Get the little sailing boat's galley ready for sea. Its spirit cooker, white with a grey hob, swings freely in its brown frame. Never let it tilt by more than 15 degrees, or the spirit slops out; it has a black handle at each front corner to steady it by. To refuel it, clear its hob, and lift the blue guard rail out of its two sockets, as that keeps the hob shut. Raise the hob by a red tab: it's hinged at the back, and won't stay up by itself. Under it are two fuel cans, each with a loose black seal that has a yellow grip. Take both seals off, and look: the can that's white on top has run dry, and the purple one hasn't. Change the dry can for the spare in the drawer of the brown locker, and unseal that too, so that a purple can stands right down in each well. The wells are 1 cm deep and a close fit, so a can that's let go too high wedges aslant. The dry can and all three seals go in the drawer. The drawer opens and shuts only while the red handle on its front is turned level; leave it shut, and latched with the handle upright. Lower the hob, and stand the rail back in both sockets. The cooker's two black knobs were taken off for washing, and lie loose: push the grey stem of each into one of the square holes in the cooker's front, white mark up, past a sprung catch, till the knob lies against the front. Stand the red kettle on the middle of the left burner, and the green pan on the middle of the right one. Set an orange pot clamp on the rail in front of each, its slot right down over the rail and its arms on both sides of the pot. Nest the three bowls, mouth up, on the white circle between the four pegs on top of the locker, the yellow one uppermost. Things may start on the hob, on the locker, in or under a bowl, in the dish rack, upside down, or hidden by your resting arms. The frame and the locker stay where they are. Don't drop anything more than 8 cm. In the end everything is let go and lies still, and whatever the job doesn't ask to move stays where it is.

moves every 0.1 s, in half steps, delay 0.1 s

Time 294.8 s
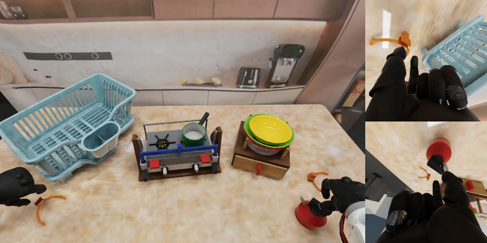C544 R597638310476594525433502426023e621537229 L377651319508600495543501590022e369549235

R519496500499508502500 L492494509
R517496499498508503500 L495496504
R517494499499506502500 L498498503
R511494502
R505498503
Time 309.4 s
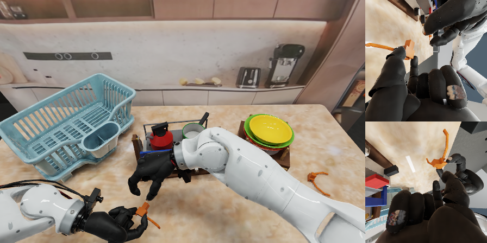C544 R469634310470562427586486452023e572594272 L466644302546572552585481451023e376567252

R497512493
R498508496
hold
hold
hold
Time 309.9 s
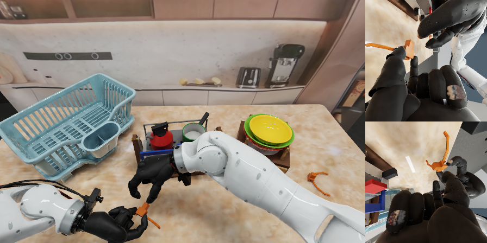C544 R469635310470562427587486452024e571595271 L466644302546572552585481451023e376567252

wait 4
R499514497
R501524496
R502528494
R501520496498498499500
R501516496
R499514497
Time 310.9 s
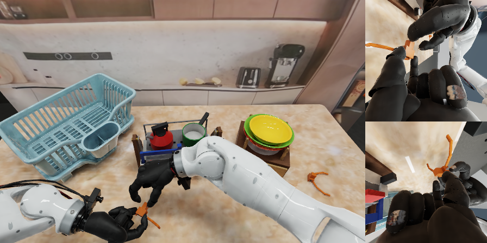C544 R469640309471562427587486453024e570596270 L466644302546572552585481451023e376567252

R499514497
R501514496
R501510496
R501508498
R501506498
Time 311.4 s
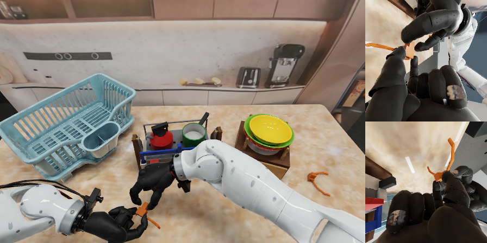C544 R469643308471562427587485453024e570596270 L466644302546572552585481451023e376567252

R501504498500500500473
R499502497500500500473
R500502500500500500493
R500502500500500500493
R500502500500500500493
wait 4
L500500500500500500516
L500500500500500500516
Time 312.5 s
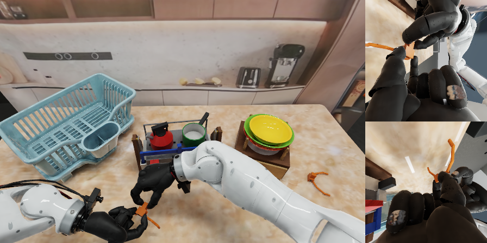C544 R469644308470562427587486453012e569597270 L466644302546572552585481451023e376567252

L500500500500500500512
hold
hold
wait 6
R513486513503500499493 L479500491500498500500
R523474527506498499493 L461500484501494503500
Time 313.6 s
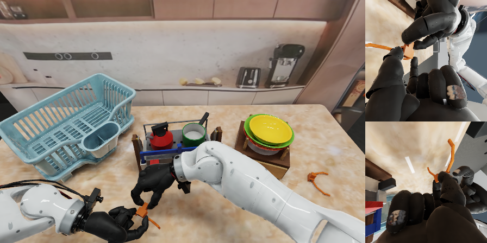C544 R469643308471562427587486453012e570596270 L465643302546571553585481451030e375565251

R522470531514496497493 L442492500500486507500
R515474524521494497493 L441482521499480509500
R512476515523490498493 L440476533499478509500
R509474515523490498493 L443472536499478509500
R510474518526490498493 L444470538498476511500
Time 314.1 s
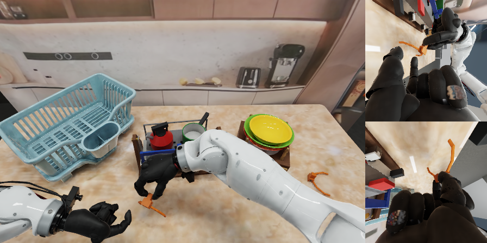C544 R473637313477573436590491457012e573593272 L450639306532575558593487466030e371558244

R509474515524490499493 L450472536498478511500
R509474515523492498493 L451470537496480509505
R509474515524492497493e521474516 L449468541495478511505
R509474515524490497493e521472516 L452470540496478509500
R512478515524490497493 L455470540496478509500
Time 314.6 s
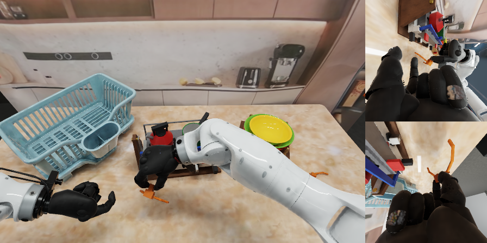C544 R475631317483586452593498464012e576589274 L438632316513580559599494486034e369551238

R508476513526490498493 L451468542495478511500
R508476513524490497493 L453468539496480509500
R509470515527488496493 L474482521499488504500
R513468520533486498493e524468514 L491494506
R513464520534486499493e527464513
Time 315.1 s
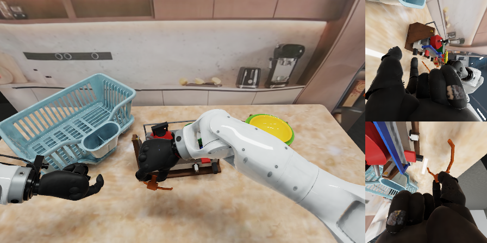C544 R477625321489596473596504474012e579585276 L430626323501581558600500499034e369547236

R516466520535486494493 L496500499
R510466518535486494493 L496500499
R510466518534486496493
R511470519534486496493e523466508
R513474520534486496493e525462509
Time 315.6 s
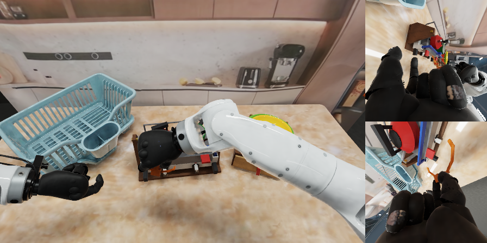C544 R479616326494600503599506487012e584579278 L430626323501581558600500499034e369547236

R511484524535486494493
R508492524534486496493
R505500525534486496493
R505506529534488496493
R502512530534488496493
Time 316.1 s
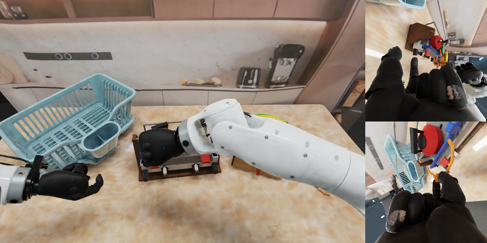C544 R481615334496594535600504502012e588574279 L430626323501581558600500499034e369547236

R504518531534488496493
R505524529529490495493
R506524528522492495493
R505518522514496497493
R503518514507500497493
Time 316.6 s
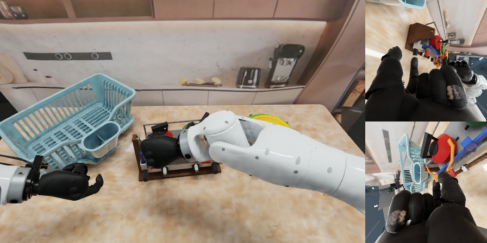C544 R481619341494583556599500511012e588573279 L430626323501581558600500499034e369547236

R500518507
R499516504
R501518506
R501518503
R501518503
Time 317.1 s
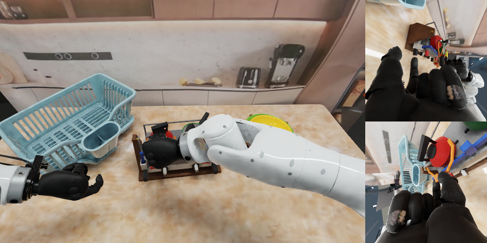C544 R481623342495582557599499511012e587573280 L430626323501581558600500499034e369547236

R501514503
R501508503
R500504500
hold
hold
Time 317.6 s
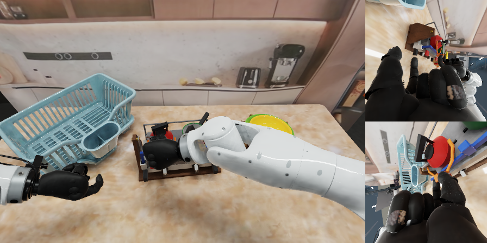C544 R481624343495582557599499511012e586574280 L430626323501581558600500499034e369547236

R497506505
R495510511503502499494
R496508521
R498506525
R500502519
R501498517
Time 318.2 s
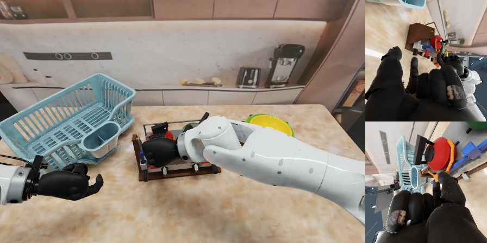C544 R480626347496582557600498510011e584575281 L430626323501581558600500499034e369547236

R499498516
R500498514
R502502508
R501506503
R502508501
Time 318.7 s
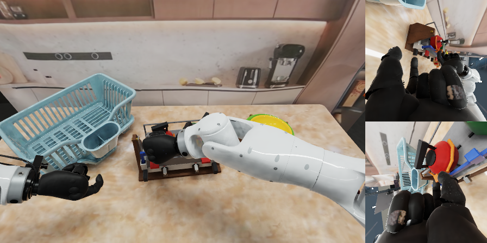C544 R480626349496582558600498510011e583574282 L430626323501581558600500499034e369547236

R500508500
R500512500
R501514498
R502512497
R504508498
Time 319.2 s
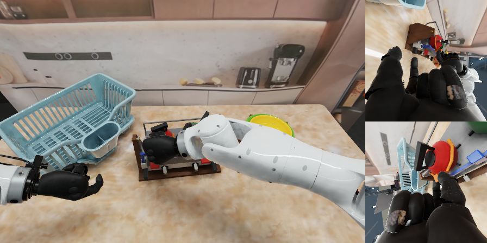C544 R479627349495581558600499510011e582575282 L430626323501581558600500499034e369547236

R503506499
R503506499
R503506499
R503504499
hold
hold
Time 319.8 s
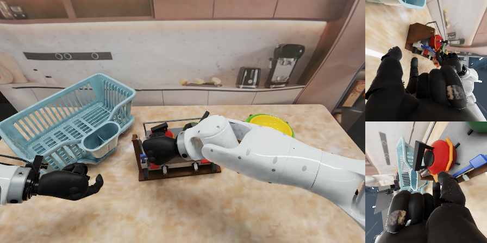C544 R479628349495581558600499510011e582575282 L430626323501581558600500499034e369547236

hold
R500496500
R500488500
R499482502
R498474503
R498476503
R497482505
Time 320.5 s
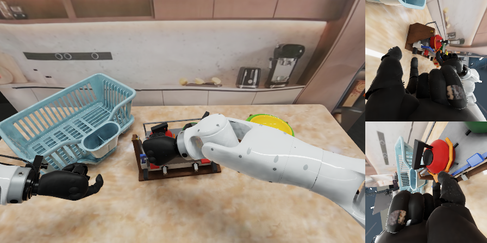C544 R480627348496582557599498510011e583574282 L430626323501581558600500499034e369547236

R497488505
R498488503
R498488503
R497488505
R498490503
R499492502
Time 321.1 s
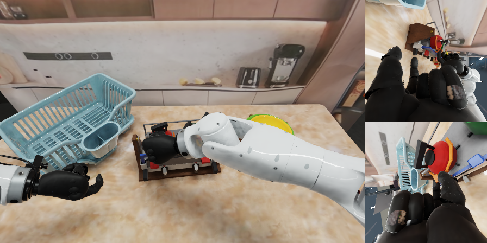C544 R480626349496582557600498510011e583574282 L430626323501581558600500499034e369547236

R499496502
hold
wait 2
R502502494495502504494
R503504488490504508494
R504506491492502504494
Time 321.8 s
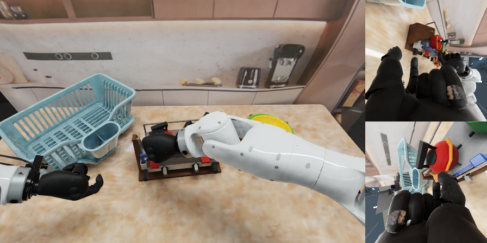C544 R480625348494583555600501508011e583574282 L430626323501581558600500499034e369547236

R501508496
R501510498
R501514498
R499514497
R498516496
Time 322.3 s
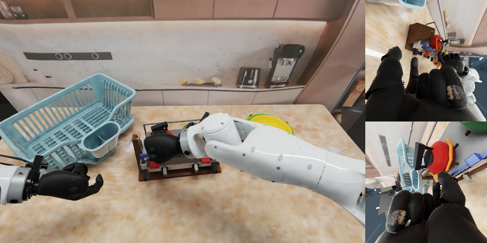C544 R480627348494584555600502508011e584575281 L430626323501581558600500499034e369547236

R499516494
R499512494
R499510494
R499510494
R499510494
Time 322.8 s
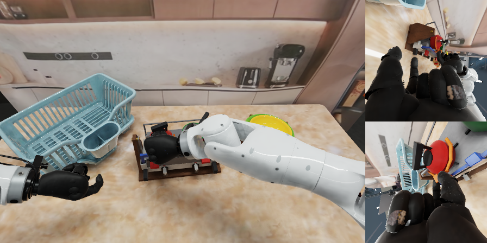C544 R480627348494583555600503508011e583575281 L430626323501581558600500499034e369547236

R501510496
R501508496
R499504497
hold
hold
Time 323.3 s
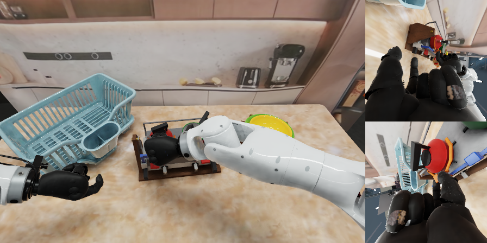C544 R480628348494584554600502508011e583575281 L430626323501581558600500499034e369547236

R500494500
R500488500
R500480500
R499474504
R501480506
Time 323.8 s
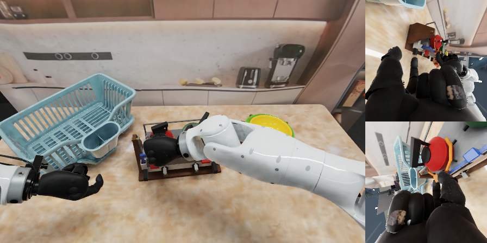C544 R480627347494584553600501509011e583575281 L430626323501581558600500499034e369547236

R501488506
R502492504
R501492506
R501492506
R502494504
R501498503
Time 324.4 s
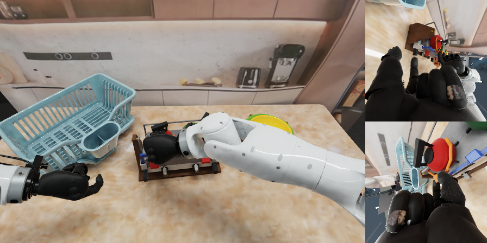C544 R480626347494584554600502508011e584575281 L430626323501581558600500499034e369547236

hold
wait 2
R498506499509502501494
R499512497514502500494
R500518488507500500494
R501516491
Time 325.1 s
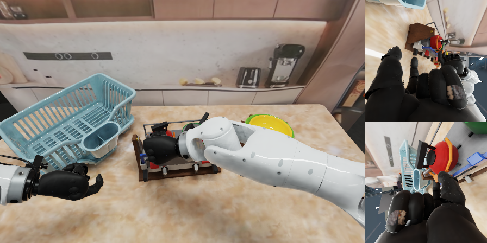C544 R480626348494580560600502507011e584575280 L430626323501581558600500499034e369547236

R501514496
R499514497
R501516498
R501516496
R499518494
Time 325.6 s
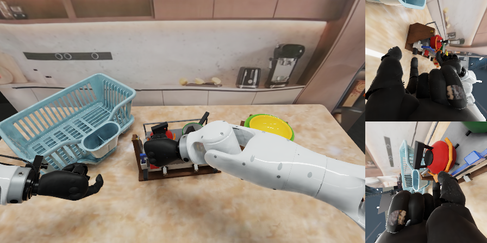C544 R480628348494580560600502507011e584576280 L430626323501581558600500499034e369547236

R499514494
R499512494
R499510494
R499508494
R499508494
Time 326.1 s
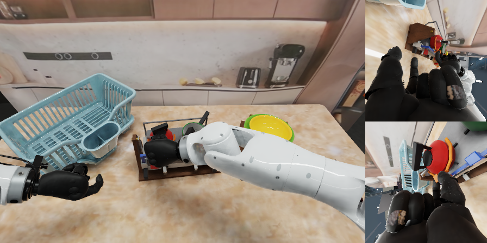C544 R480629348494580560600502507011e584576280 L430626323501581558600500499034e369547236

R499508494
R499508494
R501506496
hold
hold
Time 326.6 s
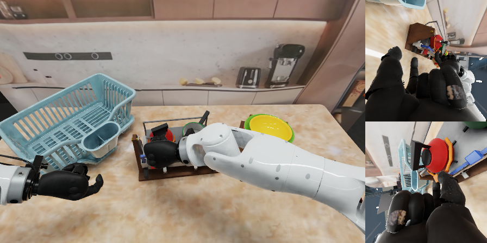C544 R480629347494580560600502507011e584577280 L430626323501581558600500499034e369547236

hold
hold
R500494500
R500486500
R498478503
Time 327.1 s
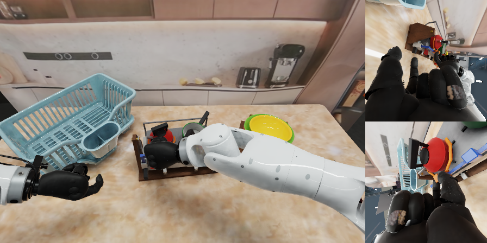C544 R480630346495581559600501508011e584577280 L430626323501581558600500499034e369547236

R499474504
R501480506
R500486507
R500488507
R500488507
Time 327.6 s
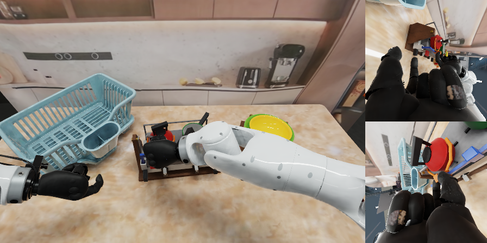C544 R480628346494581559600501508011e585576280 L430626323501581558600500499034e369547236

R501490506
R501490506
R499492504
R498494503
hold
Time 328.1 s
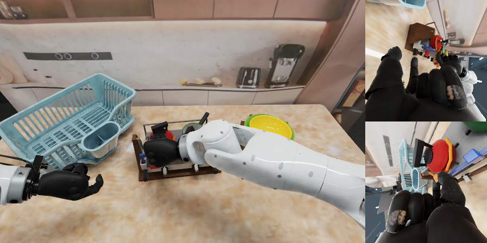C544 R480627347494580559600502507011e585576280 L430626323501581558600500499034e369547236

hold
hold
R499498497497500501494
R500496493496500499494
R501498496
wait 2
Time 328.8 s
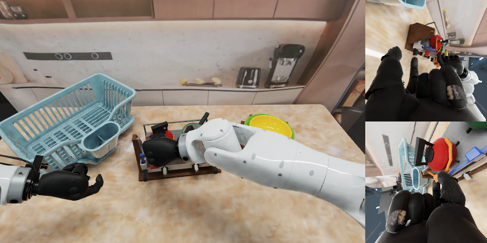C544 R480626346494581558600502507011e585575280 L430626323501581558600500499034e369547236

hold
R504504501
R506508502498502499494
R503510502
R502510501
R499512497
R498512496
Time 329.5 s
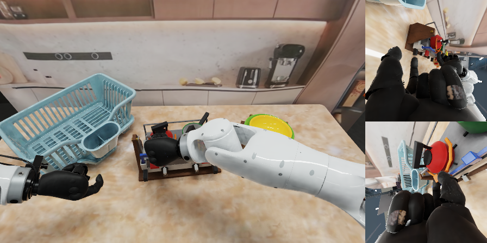C544 R481627347495581558600502506011e585576280 L430626323501581558600500499034e369547236

R498510496
R498508496
R498508496
R498508496
R499506497
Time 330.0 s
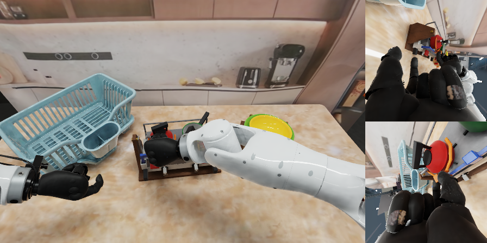C544 R480628347495581558600502506011e585576280 L430626323501581558600500499034e369547236

R499504497
R501504498
hold
hold
hold
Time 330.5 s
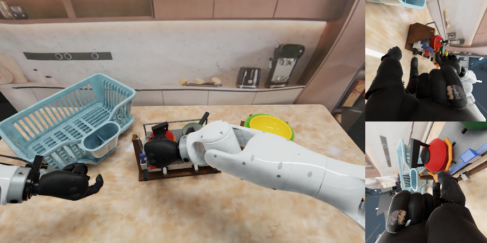C544 R480629347495582557600501506011e584576280 L430626323501581558600500499034e369547236

hold
R499502502
R497508501
R498512499
R498512499
R498508499
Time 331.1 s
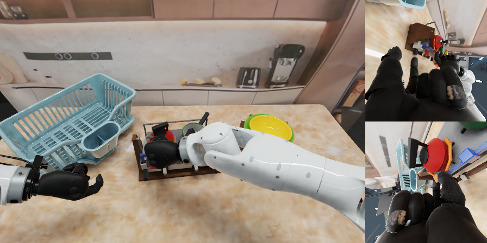C544 R481631347495582558600501506011e584577280 L430626323501581558600500499034e369547236

R498506499
R498504499
hold
hold
hold
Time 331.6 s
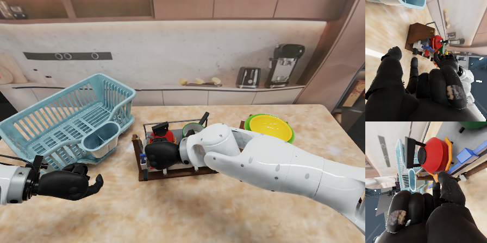C544 R481631347495582558600501506011e584577280 L430626323501581558600500499034e369547236

R498500499503500499517
R498500499503500499517
R498500499500500500509
hold
hold
hold
